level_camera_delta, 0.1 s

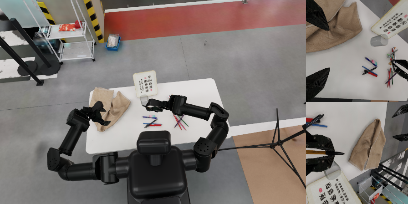R -78 1263 648, -65 69 32, 16 -29 94, 10. L -364 1269 566, 51 82 28, 47 0 -88, 95. Camera 1437, -2 88 48, 100 2 0

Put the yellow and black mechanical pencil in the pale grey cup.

R504477528500512524490 L500500500
